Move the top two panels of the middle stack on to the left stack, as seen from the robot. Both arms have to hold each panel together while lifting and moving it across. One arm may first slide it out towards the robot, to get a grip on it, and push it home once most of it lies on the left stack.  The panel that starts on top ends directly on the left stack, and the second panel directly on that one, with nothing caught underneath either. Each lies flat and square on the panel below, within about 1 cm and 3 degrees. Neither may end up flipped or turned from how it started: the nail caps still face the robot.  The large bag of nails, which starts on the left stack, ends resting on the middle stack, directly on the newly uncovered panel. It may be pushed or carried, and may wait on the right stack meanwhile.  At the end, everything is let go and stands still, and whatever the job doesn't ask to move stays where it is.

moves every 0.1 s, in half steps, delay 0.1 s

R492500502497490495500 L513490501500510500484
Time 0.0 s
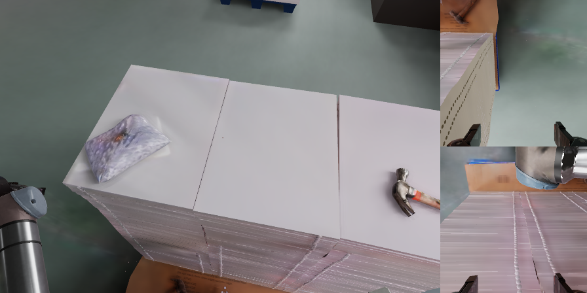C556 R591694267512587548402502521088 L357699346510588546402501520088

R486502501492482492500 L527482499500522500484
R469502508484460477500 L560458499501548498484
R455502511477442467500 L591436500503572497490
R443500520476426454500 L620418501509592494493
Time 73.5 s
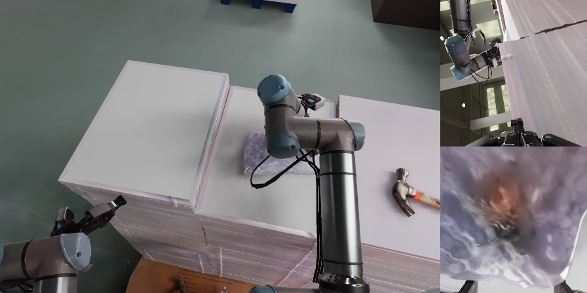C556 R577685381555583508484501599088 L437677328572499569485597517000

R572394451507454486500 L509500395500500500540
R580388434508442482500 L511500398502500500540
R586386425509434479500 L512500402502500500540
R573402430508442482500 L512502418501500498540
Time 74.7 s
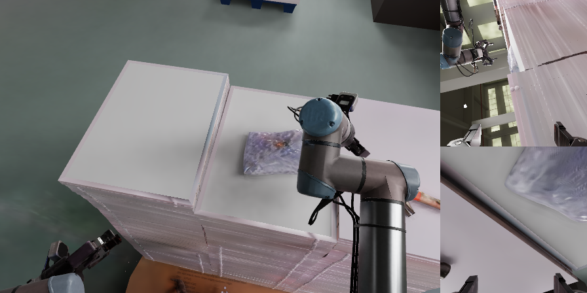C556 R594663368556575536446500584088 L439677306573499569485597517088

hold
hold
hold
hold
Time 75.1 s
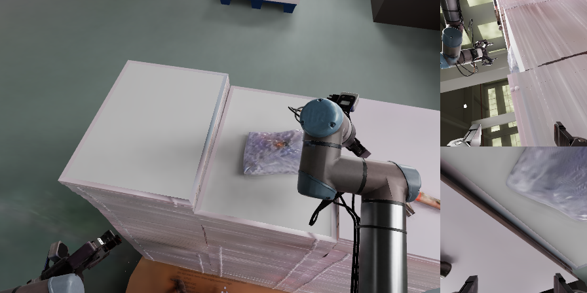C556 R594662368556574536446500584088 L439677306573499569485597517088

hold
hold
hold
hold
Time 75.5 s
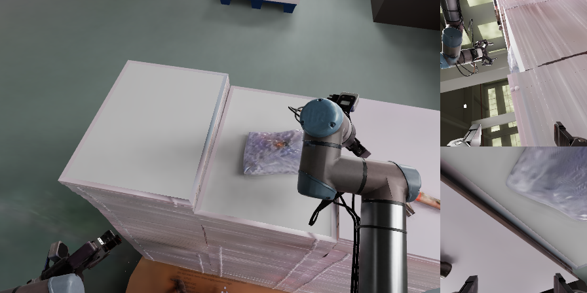C556 R594662368556574536446500584088 L439677306573499569485597517088

hold
hold
hold
hold
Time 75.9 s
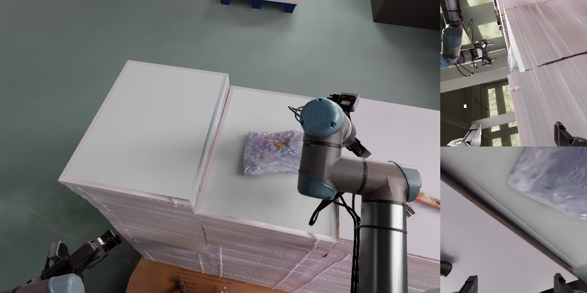C556 R594662368556574536446500584088 L439677306573499569485597517088

hold
hold
hold
hold
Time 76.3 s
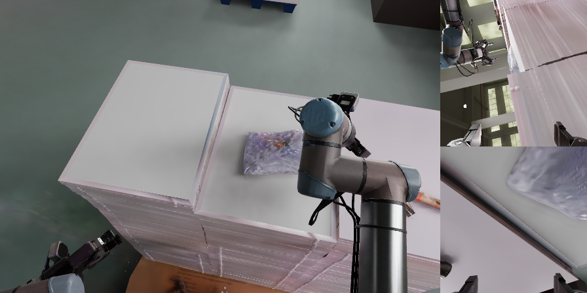C556 R594662368556574536446500584088 L439677306573499569485597517088

done
